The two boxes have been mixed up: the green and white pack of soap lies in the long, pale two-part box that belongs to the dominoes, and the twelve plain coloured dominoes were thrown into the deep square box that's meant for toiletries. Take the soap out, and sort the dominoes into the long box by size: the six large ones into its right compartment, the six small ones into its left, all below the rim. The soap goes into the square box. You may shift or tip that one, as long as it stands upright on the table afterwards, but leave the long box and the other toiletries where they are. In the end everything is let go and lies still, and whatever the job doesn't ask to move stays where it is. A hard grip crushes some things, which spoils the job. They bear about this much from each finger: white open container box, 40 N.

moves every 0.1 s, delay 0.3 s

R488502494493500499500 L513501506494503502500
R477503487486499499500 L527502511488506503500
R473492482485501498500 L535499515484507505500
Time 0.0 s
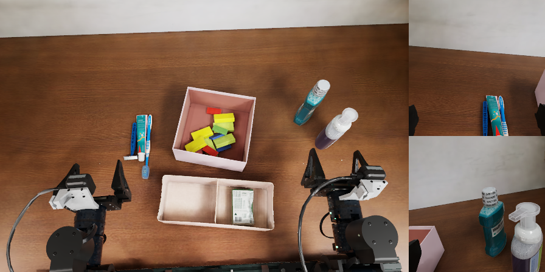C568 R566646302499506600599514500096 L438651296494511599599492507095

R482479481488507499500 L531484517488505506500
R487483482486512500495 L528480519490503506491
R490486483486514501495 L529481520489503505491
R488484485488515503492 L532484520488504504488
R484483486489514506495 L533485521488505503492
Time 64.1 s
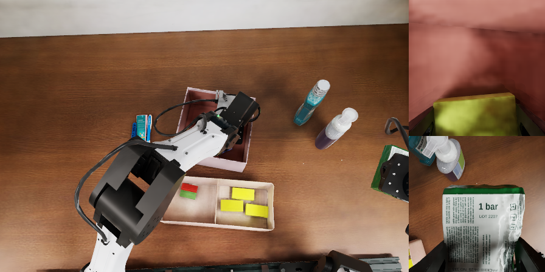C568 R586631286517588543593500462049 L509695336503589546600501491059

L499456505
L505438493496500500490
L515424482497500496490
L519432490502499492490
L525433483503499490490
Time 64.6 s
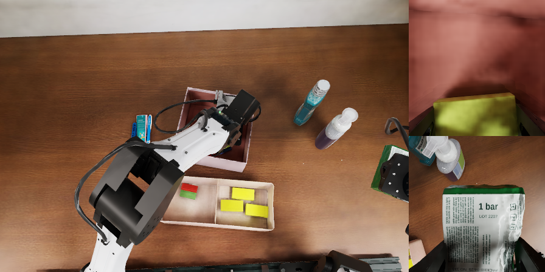C568 R586631286517588543593500462049 L507693333497592539599507491059

L521438470498499492490
L521436457495499493490
L526429457496498491490
L523442475500497489490
L516459492503497489490
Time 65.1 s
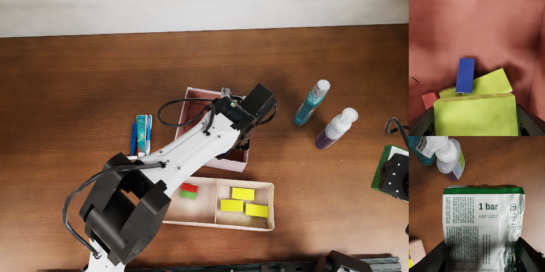C568 R586631286517588543593500462049 L509677321493595530599510491059

L508474500502497491490
L504478501501498493490
L504478501502499494490
L504478502502500494490
L504480502502500495490
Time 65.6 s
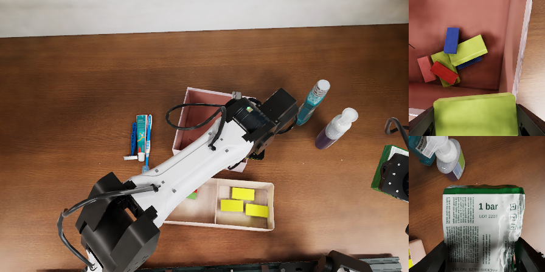C568 R586631286517588543593500462049 L514666312496596527599507492059

L503484501502500496490
L501492500
hold
L499502499
L499502500
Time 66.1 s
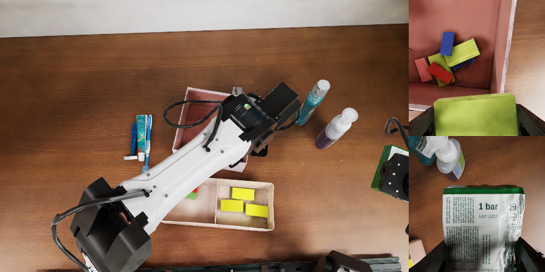C568 R586631286517588543593500462049 L516661312500596529600502492059

L499502500
hold
L500502500
L500502500
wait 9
L501507487496500500490
L502513474493500501490
L503519463490500501490
L504523454489500501490
L504521452489500500490
L503518453489499499490
L503516455490499498490
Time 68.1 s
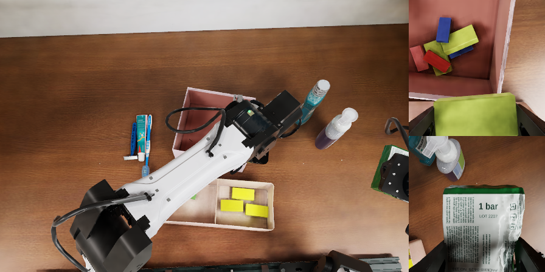C568 R586631286517588543593500462049 L517664306499597523600503492059

L503518456490499498490
L504521458493499498490
L505523459496499498490
L503526463498498498490
L501529468
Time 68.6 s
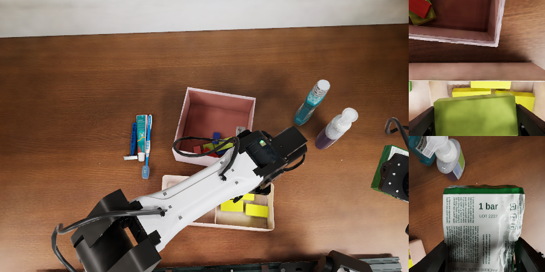C568 R586631286517588543593500462049 L518673289497599510600504491059

L498533479
L497535488
L496525492
L494518492498500502490
L493515492497500503490
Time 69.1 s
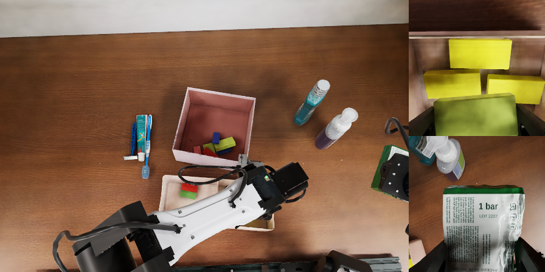C568 R586631286517588543593500462049 L520684279499600509600502492059

L494514493497500503490
L495514493497500503490
L495514493497501503490
L495511493498501502514
L498507495499501501511
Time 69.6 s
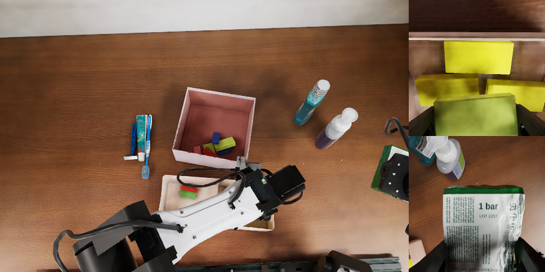C568 R586631286517588543593500462049 L520687279501599510600500493059

L503482506499500500508
L507460517
L505445533502500497500
L501442546505501495500
L487449552511502496493
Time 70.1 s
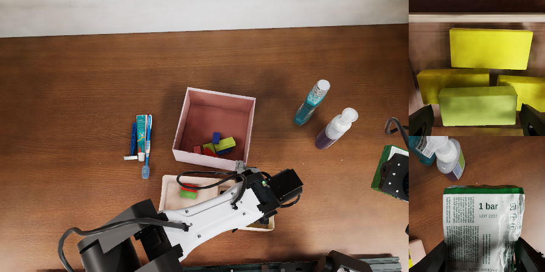C568 R586631286517588543593500462049 L518688277496600506600504492069

L484451555518504495493
L480449556524506495486
L478443559528506495489
L474443559529505497489
L469449556528505500493
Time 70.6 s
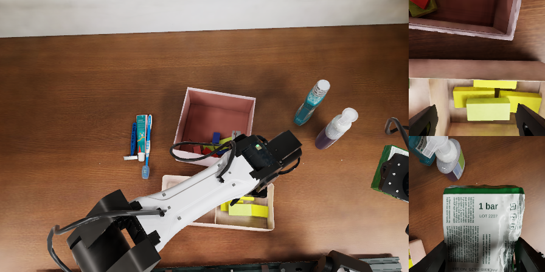C568 R586631286517588543593500462049 L516673291498599512600503493060

L474465538519504503500
L480478520512503504500
L488485509507502503500
L490486506506501502500
L491484506505500501500
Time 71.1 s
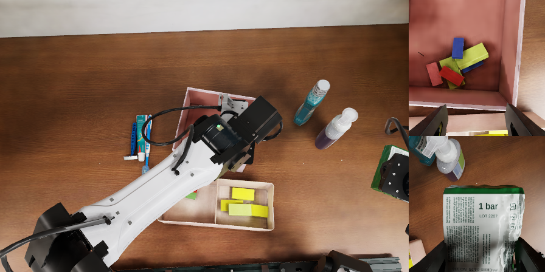C568 R586631286517588543593500462049 L510658310506592540599499488047

L492485506505499500500
L493487505504499500500
L494491504503499500500
L497496502
hold
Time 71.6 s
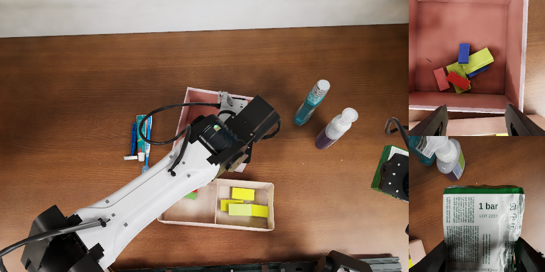C568 R586631286517588543593500462049 L509657311505591542599501486047

hold
hold
L500513508494500500494
L499525515489501501494
L501537520484502502492
L505544520481504502495
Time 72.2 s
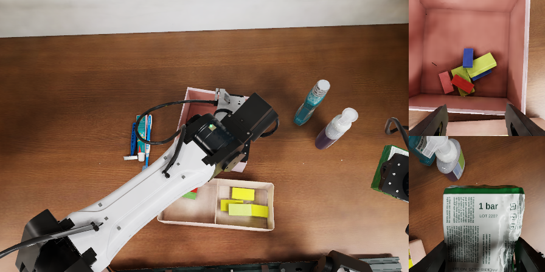C568 R586631286517588543593500462049 L507655313504589545599502487045

L508545517480505501495
L509543516481505499500
L508544514481504498500
L507545512481504498500
L506546508487504498500
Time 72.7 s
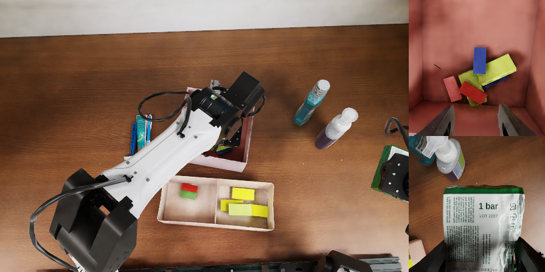C568 R586631286517588543593500462049 L503668321499596527599505488035

L506546505492503497500
L507532501495503497500
L503525494494502499500
L503521493494501500500
L503519494495500500500
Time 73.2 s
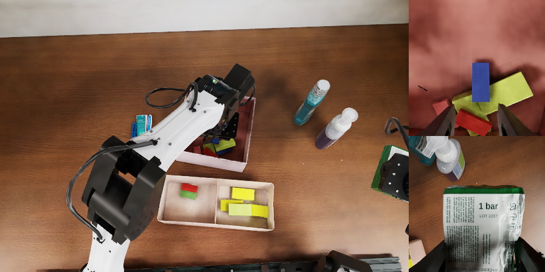C568 R586631286517588543593500462049 L503682327500599514599503485034

L503519494495500499500
L503520494495500500500
L502517494495500500500
L502510496497500500500
L502503498
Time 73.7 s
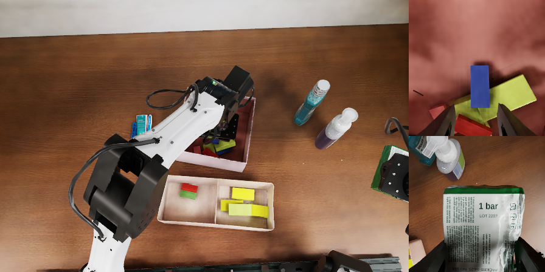C568 R586631286517588543593500462049 L503685326500599513599502484034

hold
L501506500
L501511500
L500512499
L499511498
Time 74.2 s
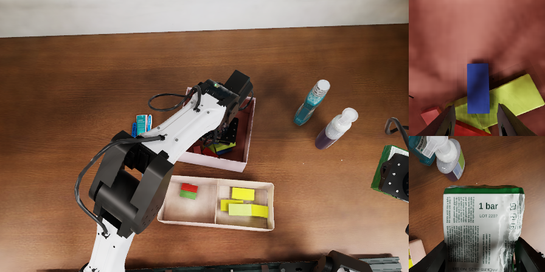C568 R586631286517588543593500462049 L504688325500600509599502484034

L500506499499500500473
L500503499500500500473
L500503499500500500489
L499503499500500500491
L505485496500500500491
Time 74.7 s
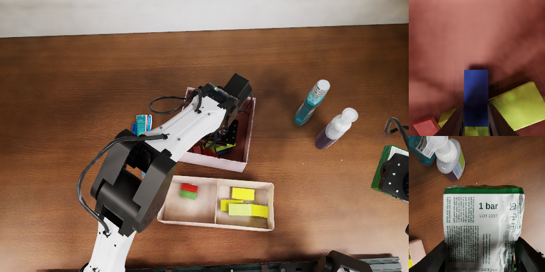C568 R586631286517588543593500462049 L504691325500600509599501484018

L511467494500500501491
L512451489502500500490
L516440489507500497490
L507437481513500495490
L498432477518499493490
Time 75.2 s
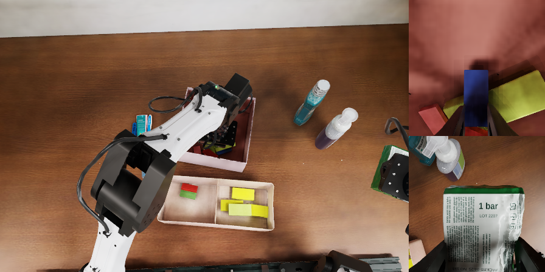C568 R586631286517588543593500462049 L503690323498600506599503484018

L486437470520499495490
L479447468520498497490
L484465479514498499490
L491478492509498500490
L496488501506498500490
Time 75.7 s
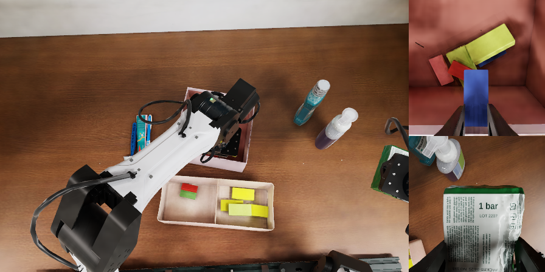C568 R586631286517588543593500462049 L503671311503598518598500482018

L497491501505499501490
L498489501505499500490
L499488502505499500490
L500489501504499499490
L500491501503500499490
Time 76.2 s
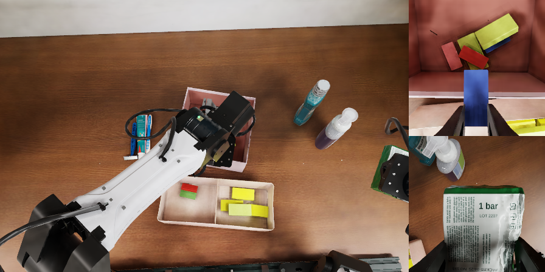C568 R586631286517588543593500462049 L500666307503597523599501483018

L500495501
hold
hold
hold
L496500490499509501490
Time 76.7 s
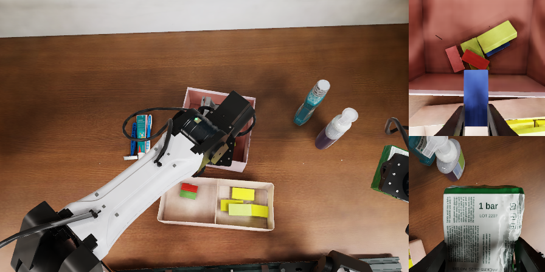C568 R586631286517588543593500462049 L499664308503596528599501484018

L491499480499517501490
L488500472498524501490
L489500470497528501490
L490505469496530501490
L490509469496530501490
L491513469496530501490
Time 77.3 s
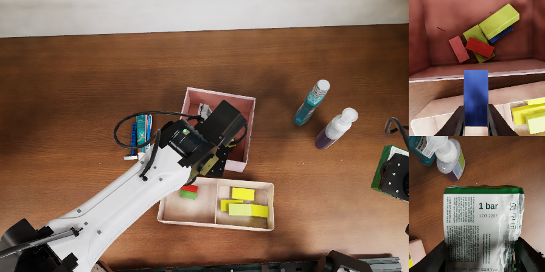C568 R586631286517588543593500462049 L496663302506596527596503471018

L493515470495531501490
L495520473495531501490
L497525475495531500490
L500529479495531500490
L503531482495531501490
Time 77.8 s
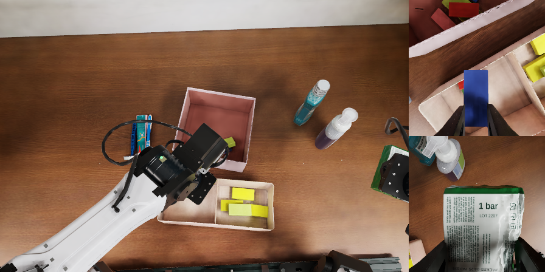C568 R586631286517588543593500462049 L490666290511597522580504440018

L506533487495528501490
L507537490494525501490
L506544491494518501490
L505546491494511501490
L502533490493506502490
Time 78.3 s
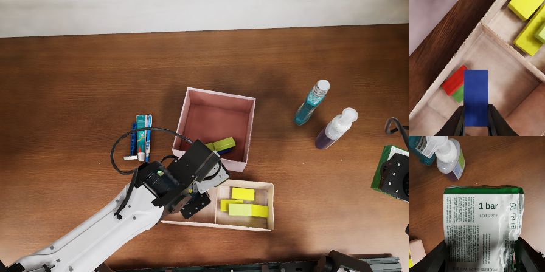C568 R586631286517588543593500462049 L490675285516597517557505418018

L501520490493504502490
L502511492495503500490
L502509493495503500490
L501509493495502500490
L501509493495502500490
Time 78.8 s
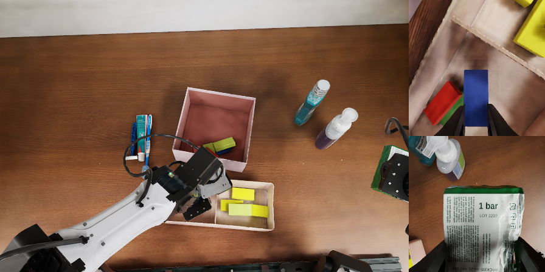C568 R586631286517588543593500462049 L492688285517598513546504411018

L501508494496502500514
L501505496497501500512
L496482500499502498508
L492459504501502496500
L502441524506504489500
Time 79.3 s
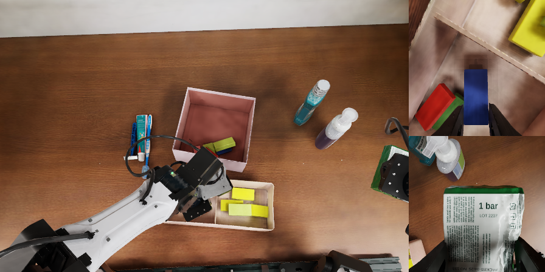C568 R586631286517588543593500462049 L492690283517598509544501410024

L518429550512505480500
L525436559513507478505
L525445555511509479505
L524453552507507485511
L524456552504505491509
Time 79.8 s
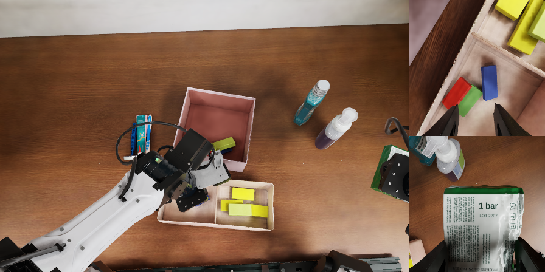C568 R586631286517588543593500462049 L492678287523597509541498409029

L524456553502503495509
L523455556503501496505
L514467540503500497500
L505480523503499497500
L499489509
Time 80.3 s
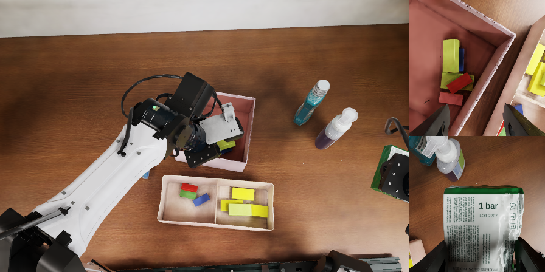C568 R586631286517588543593500462049 L503659310540591512534498406044

L498491508
L497491508
L497491508
L498493506
L499496503
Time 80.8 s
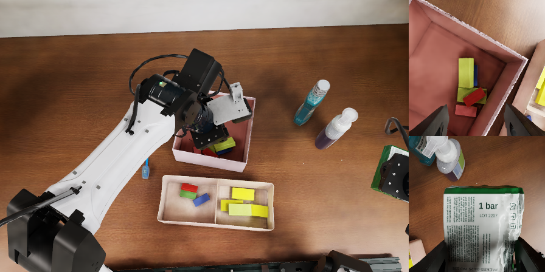C568 R586631286517588543593500462049 L506655316542590513533498406045

L500498501
hold
hold
hold
hold
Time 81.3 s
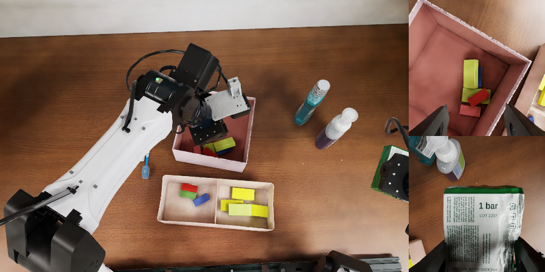C568 R586631286517588543593500462049 L505653318542589515534499406045

L499511508494501500500
L497522516488501499500
L497533520484502498500
L499536517482503497500
L504534514483504495500
L507532513484504494500
L509533508484504494500
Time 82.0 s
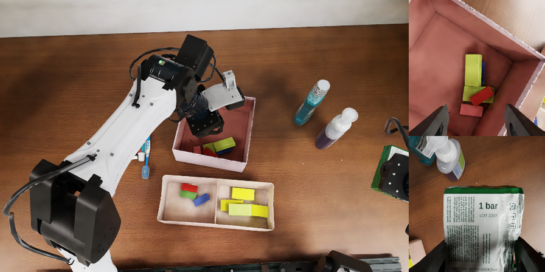C568 R586631286517588543593500462049 L503659322541591505535488407045

L510534506483504494500
L514535500485504495500
L517535497487503495500
L517532490492502496500
L518530486496502497500
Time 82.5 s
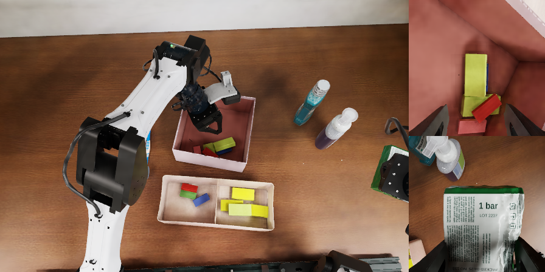C568 R586631286517588543593500462049 L504677328544587477532461414045

L514519486498502498500
L510512483496502499500
L507507487497501499500
L505506490
L504505490
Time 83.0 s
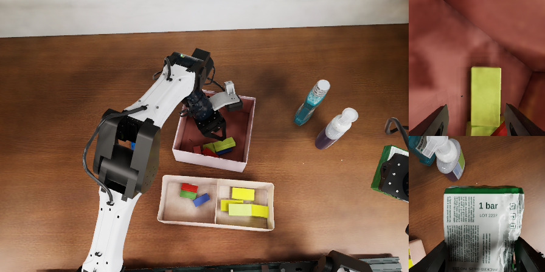C568 R586631286517588543593500462049 L508687327547583471530454416045

L504504491
L504503492
L504501495
L503505494
L503510493
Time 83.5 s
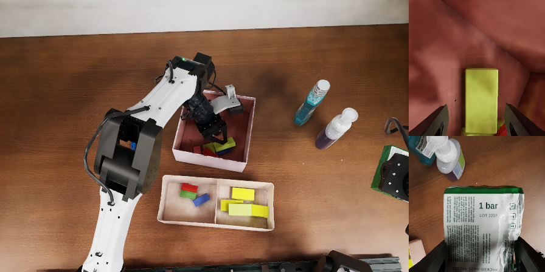C568 R586631286517588543593500462049 L509689325547582469529452417045

L502509493
L502505493
L501506494499500501468
L501506494499501501468
L501504496499501501485
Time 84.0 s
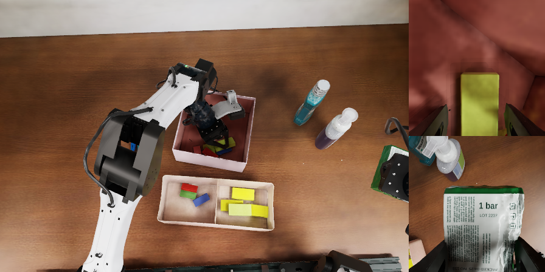C568 R586631286517588543593500462049 L510692323548582469529452417045

L500503498500501501487
L503490504501502502487
L506476510503503503487
L510458514510507504490
L511449514515511505490
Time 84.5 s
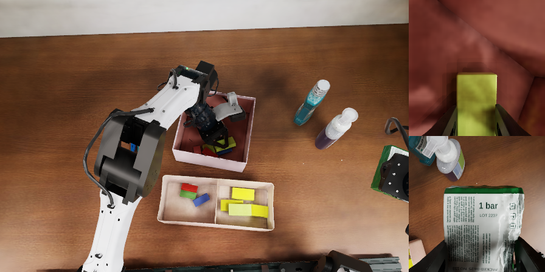C568 R586631286517588543593500462049 L510693322548582468529451418028

L503453495518514507490
L498455483521515507490
L491456470522515508490
L489453467523515507490
L489467480518511506490
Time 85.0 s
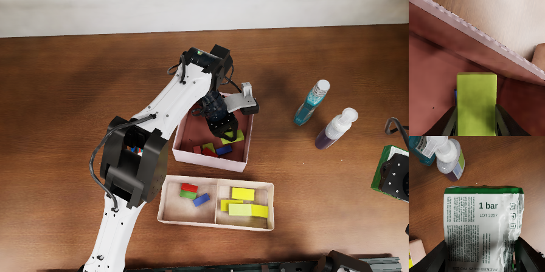C568 R586631286517588543593500462049 L515678321540587470522459411028

L490482495511506504490
L491496505506502504490
L491500506504501503490
L492499506504501502490
L493499505503501502490
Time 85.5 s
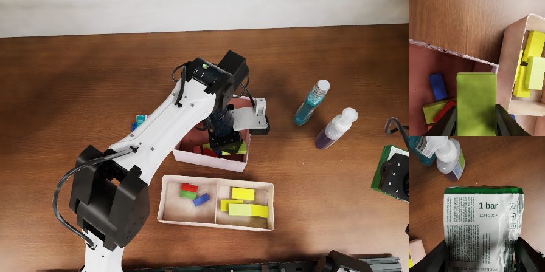C568 R586631286517588543593500462049 L514665309532593482510477403028

L495497504503501501490
L497496503
L498496502
L499496502
L499496502
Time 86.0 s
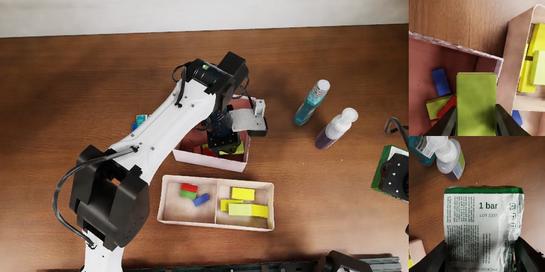C568 R586631286517588543593500462049 L513666310529594483509480403028

L500496502
L500497501
L500498501
hold
hold
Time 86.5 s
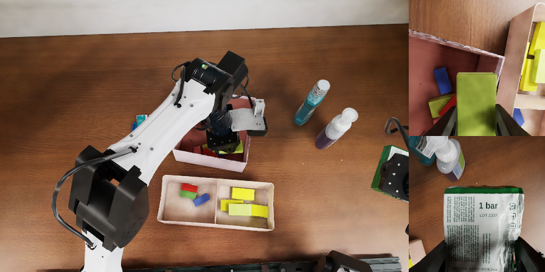C568 R586631286517588543593500462049 L512666310529594484509481402028

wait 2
L507499488501493502490
L513499475503487503490
L516500463502482506490
L519501456501479507490
L518507458501476508490
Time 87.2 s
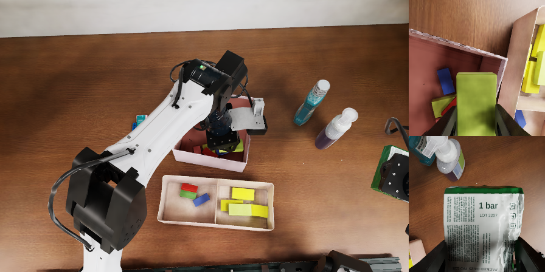C568 R586631286517588543593500462049 L512665311530594486510482402028

L514512461501474509490
L513516463502474509490
L512519465502473509490
L509524469503473508490
L508529473504473508490
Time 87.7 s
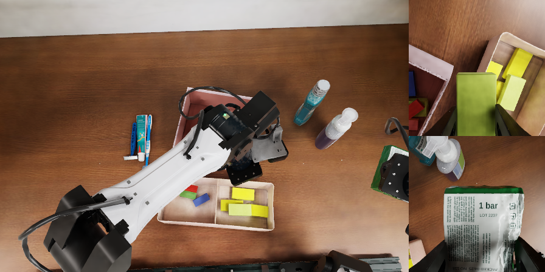C568 R586631286517588543593500462049 L522665294527596499533490406028

L503536480503476508490
L501540486503479507490
L497546493502484507490
L494551495500490507490
L492543496499494508490
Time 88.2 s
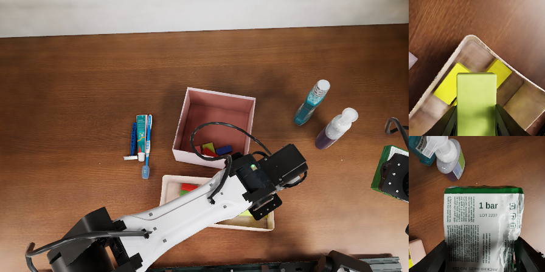C568 R586631286517588543593500462049 L528673282521597510556496417028

L491532495498497508490
L494520496499498506490
L496518496500499505490
L495518496500499506490
L494518495499499506490
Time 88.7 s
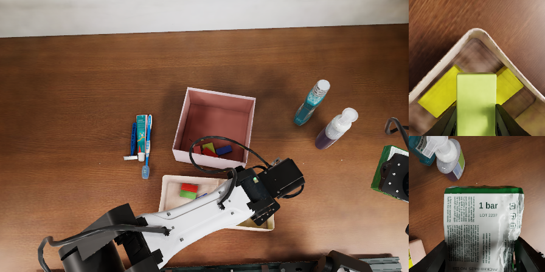C568 R586631286517588543593500462049 L528683281519597513565498424028

L495515495499500505514
L496510497499500503511
L491486504501498501506
L485465510502495499500
L477454523506488496500
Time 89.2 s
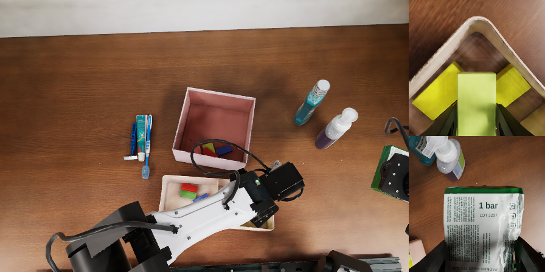C568 R586631286517588543593500462049 L527687281515598513565500424035

L478445538511482490500
L474446546513478489500
L469453545512477491500
L467458544510476493507
L466458543510476493507
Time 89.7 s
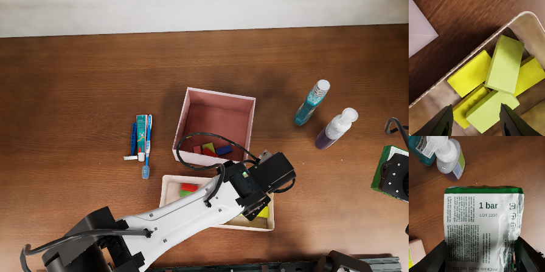C568 R586631286517588543593500462049 L520677286514597519573502432038

L468455545511476492506
L471449547513476491500
L482456534511483492500
L491466521508491494500
L497475510506496495500
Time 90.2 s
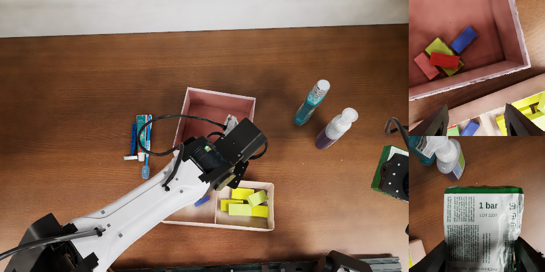C568 R586631286517588543593500462049 L507666303512594533591504458046

L498477508505498496500
L498477508505498496500
L499477508505498496500
L499480507504498496500
L500487504503499498500
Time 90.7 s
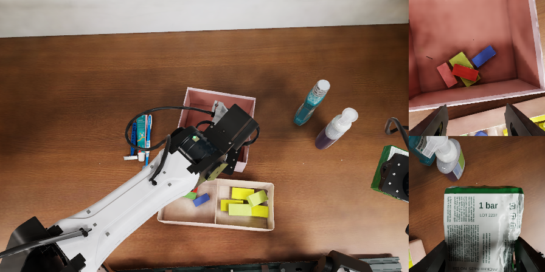C568 R586631286517588543593500462049 L504662308510592539594503467046

L499496501
hold
hold
hold
L505502506499508500500
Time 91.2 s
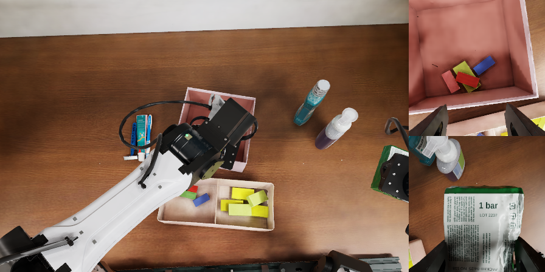C568 R586631286517588543593500462049 L503656310513589543595501469046

L509502513499516500500
L514505518499524500500
L519512518498529500500
L521520515497532501496
L522522514497533501500
L522522513498533500500
